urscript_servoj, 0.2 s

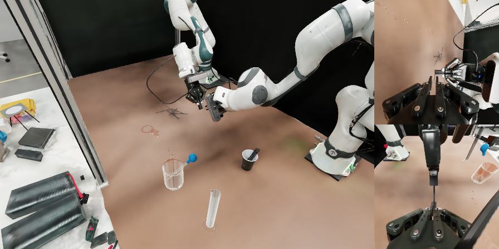R joints -22 31 68 -135 8 173 -63, 386 -39 168, 0 62 -79, 100 1 0, 3. L joints -23 9 -25 -130 -90 151 33, 386 27 204, 1 -79 -62, 1 -62 79, 14. Camera 924 659 789, -41 -64 -65, -84 54 0
servoj([-0.3835, 0.5376, 1.1889, -2.3631, 0.1446, 3.0107, -1.0943]) # right
rq_move(247) # right
servoj([-0.4006, 0.1613, -0.4321, -2.2764, -1.5695, 2.6398, 0.5755]) # left
rq_move(216) # left

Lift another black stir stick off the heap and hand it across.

rq_move(254) # right
servoj([-0.4004, 0.1623, -0.4323, -2.2760, -1.5699, 2.6411, 0.5764]) # left
rq_move(254) # left
